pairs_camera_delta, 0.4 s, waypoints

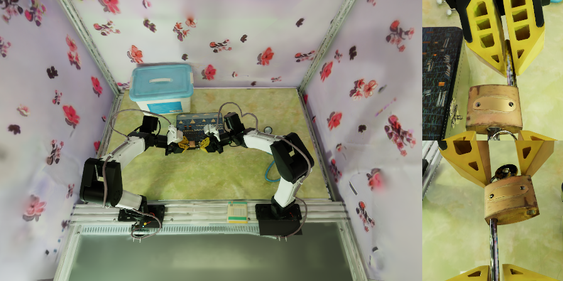R -41 30 921, -92 32 21, -11 -74 67, 4. L -112 20 909, 90 13 42, 9 88 -47, 20. Camera 950, 0 -50 -87

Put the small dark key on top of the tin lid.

R: rotation rx=+0.0 ry=+0.1 rz=+0.1 grip=-4 | L: position x=+0 y=+0 z=+0 rotation rx=+0.1 ry=-0.1 rz=+0.0 grip=-7
